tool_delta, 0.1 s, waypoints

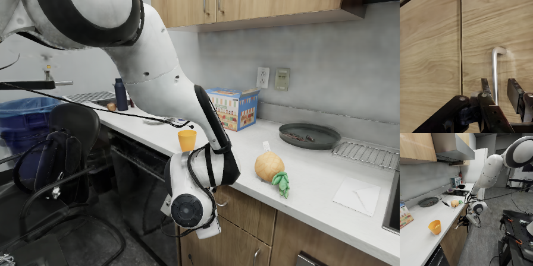R 27 506 642, 17 56 81, 44 -78 44, 26. Camera 599, -1 36 93, 100 1 0

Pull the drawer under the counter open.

R497497505503499500499
